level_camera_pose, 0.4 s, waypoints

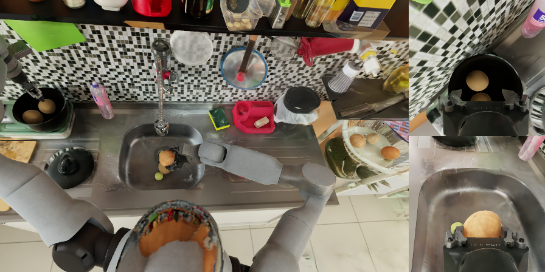R -65 985 427, -60 77 22, 13 -18 97, 68. L -599 811 615, -8 98 20, 77 18 -61, 84. Camera 1113, 10 87 49, 99 -11 0
R484746357440577522513482597068 L350703404492598520577518439084

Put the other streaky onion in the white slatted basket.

R517733367444577530536490593028 L350703404492598520577518439085
